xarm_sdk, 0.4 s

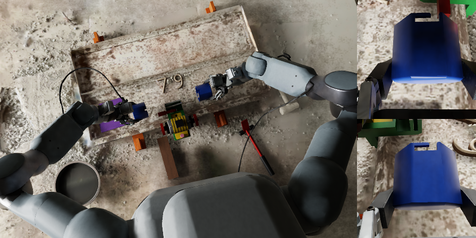R 433 -146 108, -1 63 -78, 100 7 4, 69. L 405 168 107, 5 -64 -77, -100 -10 2, 69. Camera 140 43 1331, 16 -3 -99, -21 -98 0
right.set_servo_cartesian([432.6, -145.9, 107.7, 177.3, -38.9, 95.5])
right.set_gripper_position(581)
left.set_servo_cartesian([404.9, 168.3, 106.6, 178.9, -39.6, -83.6])
left.set_gripper_position(582)

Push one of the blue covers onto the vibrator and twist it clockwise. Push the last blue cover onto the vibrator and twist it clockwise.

right.set_servo_cartesian([371.0, -143.4, 117.0, 169.3, -39.0, 101.1])
right.set_gripper_position(235)
left.set_servo_cartesian([348.5, 156.8, 117.1, 172.6, -39.7, -80.5])
left.set_gripper_position(241)
